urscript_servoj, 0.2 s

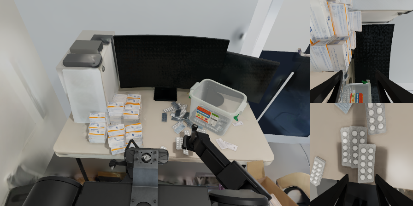R joints -30 28 43 -85 -59 -35 63, 481 -186 45, 30 25 -92, -5 -96 -27, 45. L joints -6 -3 -29 106 90 12 40, 403 99 160, 98 19 -4, 4 -2 100, 55. Camera -124 -22 945, 73 2 -69, 4 -100 1
servoj([-0.5150, 0.4950, 0.7420, -1.4808, -1.0264, -0.6085, 1.0913]) # right
rq_move(141) # right
servoj([-0.0988, -0.0598, -0.5111, 1.8578, 1.5789, 0.2153, 0.7055]) # left
rq_move(113) # left

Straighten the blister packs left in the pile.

servoj([-0.4855, 0.4912, 0.7068, -1.4426, -1.0764, -0.5656, 1.0647]) # right
rq_move(144) # right
rq_move(111) # left
